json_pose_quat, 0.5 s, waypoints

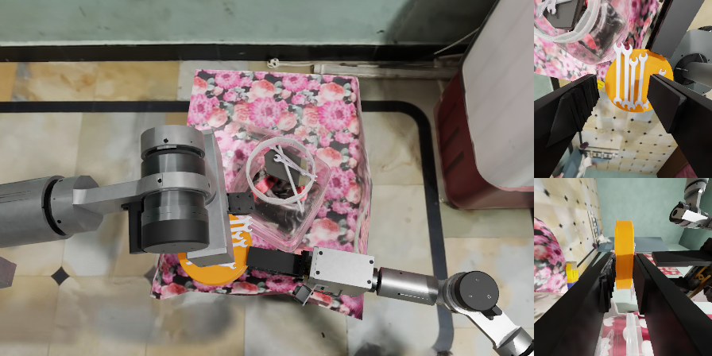R 341 -55 217, 18 98 -2, 1 2 100, 19. L 385 -2 276, 2 0 -100, -99 -15 -2, 55. Camera 240 -89 917, 31 3 -95, 1 -100 -3
{"right": {"position": [0.341, -0.055, 0.217], "rotation": [0.060, 0.066, 0.710, 0.699], "gripper": 0.019}, "left": {"position": [0.385, -0.002, 0.276], "rotation": [0.005, -0.758, 0.652, -0.006], "gripper": 0.055}}

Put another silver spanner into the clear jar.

{"right": {"position": [0.341, -0.054, 0.217], "gripper": 0.000}, "left": {"position": [0.382, -0.001, 0.265], "rotation": [0.005, -0.759, 0.651, -0.002], "gripper": 0.056}}
